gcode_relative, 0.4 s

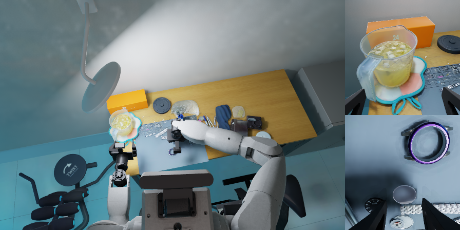R 497 -39 26, 1 0 -100, 2 100 0, 43. L 459 239 138, 95 -2 -32, -3 -100 -2, 89. Camera 45 14 1327, 43 -3 -90, -6 -100 0

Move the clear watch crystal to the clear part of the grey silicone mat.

T1 G91 G1 X-0.3 Y0.1 Z-9.4 A0.0 B0.0 C0.0 S43.6
